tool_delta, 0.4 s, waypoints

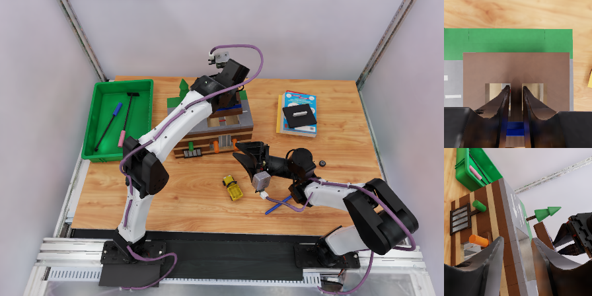R 46 750 428, -98 -6 19, 13 -91 39, 33. L 4 723 616, -3 65 76, 99 -9 11, 12. Camera 960, 0 86 51, 100 0 0

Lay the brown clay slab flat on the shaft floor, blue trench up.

R500500500500500500499 L484491509508501506488
